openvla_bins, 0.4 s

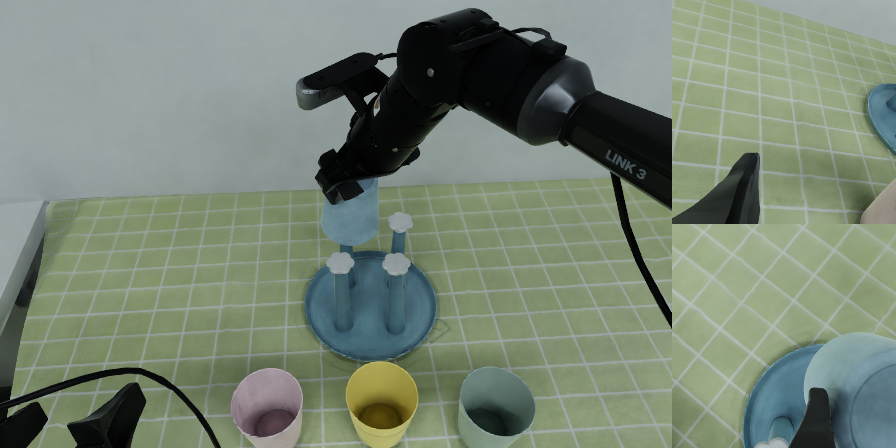R 21 -53 556, -29 35 89, 76 -48 43, 58. L -213 154 399, 19 -35 92, 93 -25 -28, 100. Camera 573, -4 -69 -72

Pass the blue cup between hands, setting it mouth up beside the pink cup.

121 113 107 110 111 154 136 138 105 120 104 153 98 255
